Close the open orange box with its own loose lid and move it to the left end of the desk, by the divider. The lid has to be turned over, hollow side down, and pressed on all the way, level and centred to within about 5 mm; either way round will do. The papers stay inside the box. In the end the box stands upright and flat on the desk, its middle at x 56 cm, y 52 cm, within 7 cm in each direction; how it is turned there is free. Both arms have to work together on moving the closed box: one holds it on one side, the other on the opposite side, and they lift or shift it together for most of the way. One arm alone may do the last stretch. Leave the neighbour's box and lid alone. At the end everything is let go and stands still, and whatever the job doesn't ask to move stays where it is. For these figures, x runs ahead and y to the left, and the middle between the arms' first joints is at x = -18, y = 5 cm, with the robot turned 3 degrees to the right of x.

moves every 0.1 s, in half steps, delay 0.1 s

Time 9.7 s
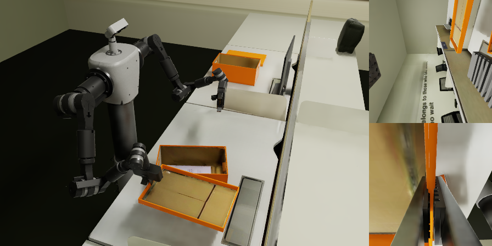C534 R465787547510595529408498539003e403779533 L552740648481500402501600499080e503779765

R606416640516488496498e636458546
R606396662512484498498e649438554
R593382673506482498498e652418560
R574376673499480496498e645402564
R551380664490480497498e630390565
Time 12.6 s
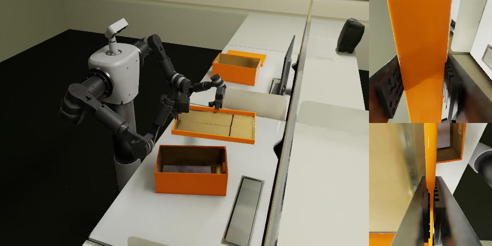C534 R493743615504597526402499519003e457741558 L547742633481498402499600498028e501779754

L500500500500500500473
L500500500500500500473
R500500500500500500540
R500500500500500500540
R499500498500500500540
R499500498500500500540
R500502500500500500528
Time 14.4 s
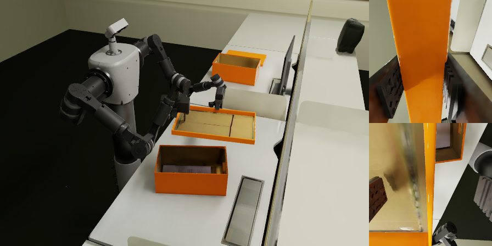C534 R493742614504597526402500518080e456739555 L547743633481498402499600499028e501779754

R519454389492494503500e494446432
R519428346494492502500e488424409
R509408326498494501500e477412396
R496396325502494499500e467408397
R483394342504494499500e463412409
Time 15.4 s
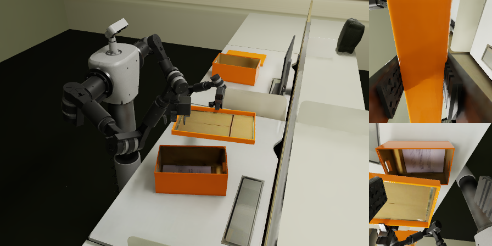C534 R492711560501596526400500505080e447713526 L547743633481498402499600499028e501779754

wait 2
L500500500502500516490
L500500500506500534490
L500502500512500564490
L500502500518502589490
L497500499519502599490
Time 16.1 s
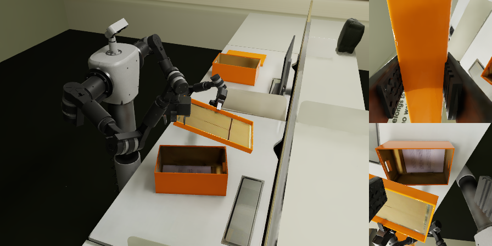C534 R492711560501596526400500505080e447713526 L548742633481498402453588507028e501779755

L500500500520500601490
L500502500520502601490e510498516
L500500500519502604490e511496517
L501502502520500603490
L500502500520502601490
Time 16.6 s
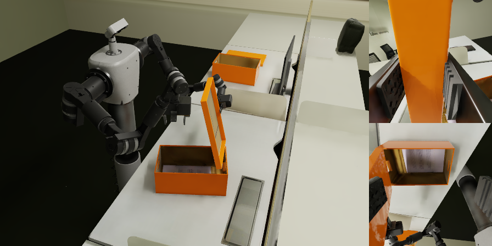C534 R492711560501596526400500505080e447713526 L547742633482498402402493518028e502778756

L500502500520502601490
L500500500520500603490
L500500500518502602490
L500502500518502602490
L500502500519502599490
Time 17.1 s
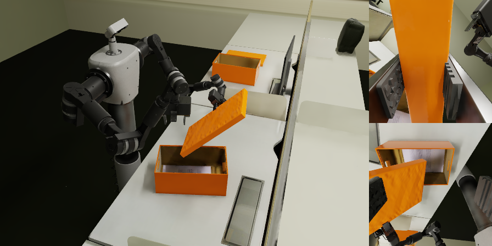C534 R492711560501596526400500505080e447713526 L548743633482498402447416512028e503778758

L501500502520502595490
L501500502515500569490
L500500500509500543490
L500502500504500522490
hold
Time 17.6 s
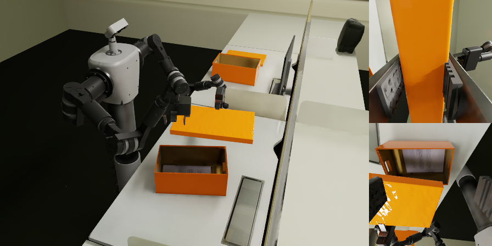C534 R492711560501596526400500505080e447713526 L547743633482499402501400501028e503778759

hold
hold
L490516497e490508502
L472560493506496500490e463532505
L445610490513492502490e429556509
L416638492514492503490e396574512
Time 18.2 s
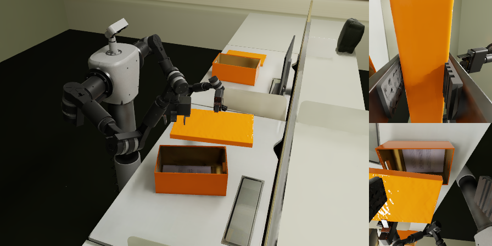C534 R492711560501596526400500505080e447713526 L541757632486505401500400495028e492785760

L399644498514490503490e374578516
L394630502511488502490e364570519
L398606507508490504490e371556521
L416576509506492504490e394540517
L448544508503494503490e429522511
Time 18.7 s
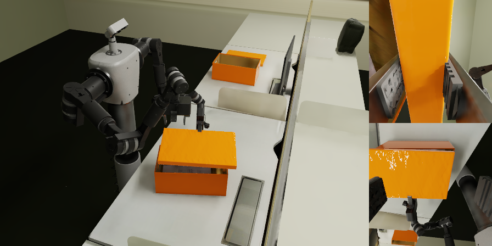C534 R492711560501596526400500505080e447713526 L521784633495514401501401486028e470798764

L475516503e470508505
L492504501
hold
hold
hold
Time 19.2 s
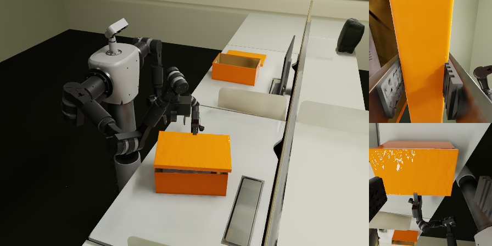C534 R492711560501596526400500505080e447713526 L517786633496514401503401486028e463800765

hold
L500506500
L499512498
L497520499
L497522499e511500517
L497516499e515498518
L498518501
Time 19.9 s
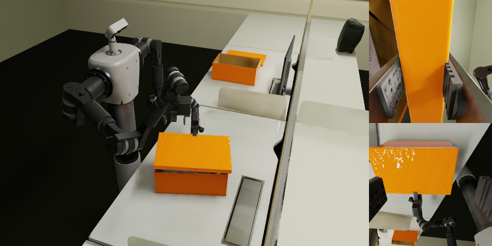C534 R492711560501596526400500505080e447713526 L517790632496513401503401486028e463800766

L499518503
L499512503
L497510503
L495512504
L497508503e509498512
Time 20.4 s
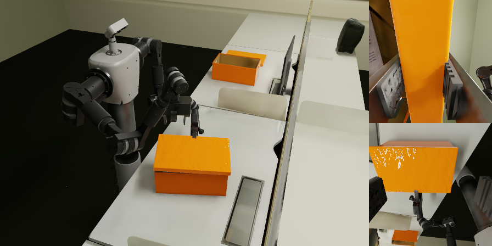C534 R492711560501596526400500505080e447713526 L516792633496513401502401487028e464800768

L495506504e507500514
L494506506
L495506504
L496506501
L497508503
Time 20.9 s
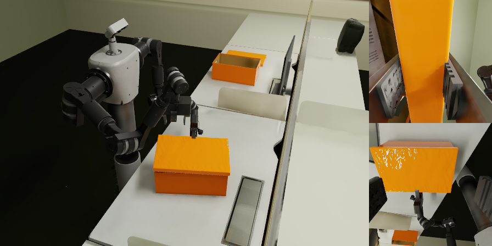C534 R492711560501596526400500505080e447713526 L516793634496513401502401487028e464801771

L499508503499500498490
L498506501
L498506501
L500506500501500497490
L500508500
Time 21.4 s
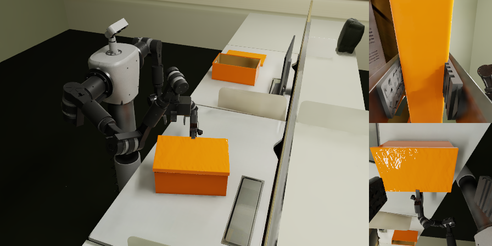C534 R492711560501596526400500505080e447713526 L515794634497513401501401487028e463801771

L500506500499500496490
L501506502
L499506503
L499506503
L499506503499500498490e509498512
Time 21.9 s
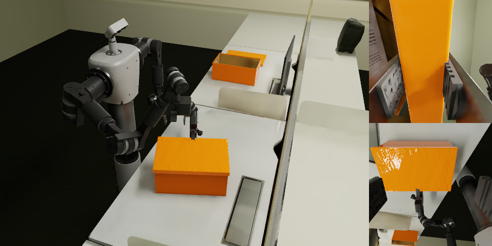C534 R492711560501596526400500505080e447713526 L515796634497512401499401488028e463801772

L501506502e509498512
L501506502
L501502502
L499500504
L499500504
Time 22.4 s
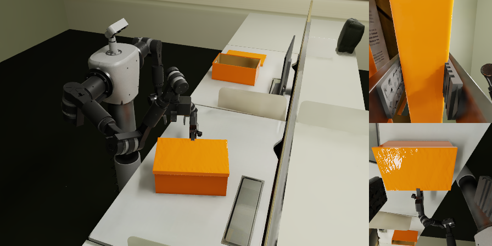C534 R492711560501596526400500505080e447713526 L515797635497513401499401487028e464801774

L501502504
hold
L501500502
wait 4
L501500502499500498507
L501498502
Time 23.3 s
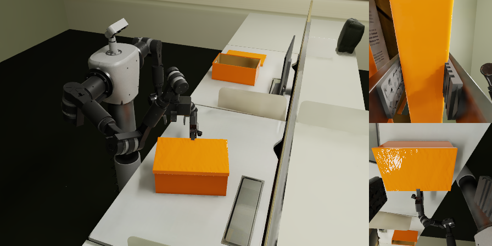C534 R492711560501596526400500505080e447713526 L515797635497512401498401488028e464801774

L501498502500500500514
L499498504500500500509
L500498511
L502498516
L502498518
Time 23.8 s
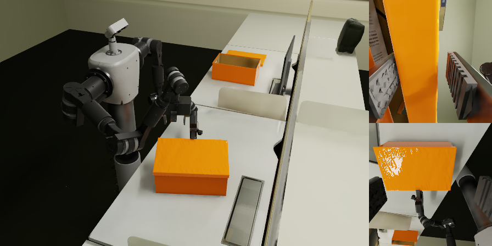C534 R492711560501596526400500505080e447713526 L516796638497512401498401488039e464801776

L501500519
L501500519
L501500519
L502500516
L500500513e509496520
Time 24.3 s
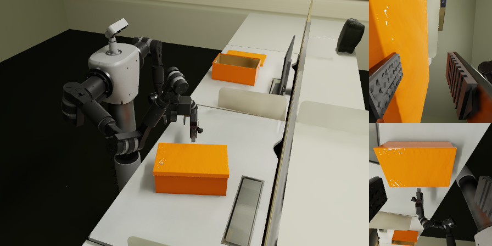C534 R492711560501596526400500505080e447713526 L516796642497512401498401488039e465800779

L499512504515504501509e529492511
L499524498528510501509
L501508496516506498500
L502506495515504499500
L500518494522508501500
